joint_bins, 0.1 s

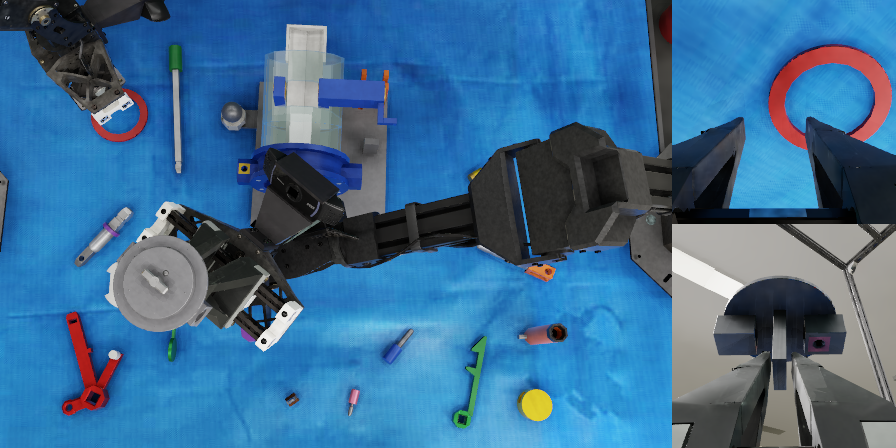R joints 7 57 -22 168 108 -141, -109 105 304, -22 25 94, 63 77 -5, 7. L joints 41 0 49 0 41 2, 167 278 33, 1 0 -100, -78 -62 -1, 27. Camera -168 -2 809, 21 -2 -98, 1 -100 2

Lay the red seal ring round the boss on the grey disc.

128 128 128 128 128 128 0 128 130 128 128 126 128 122
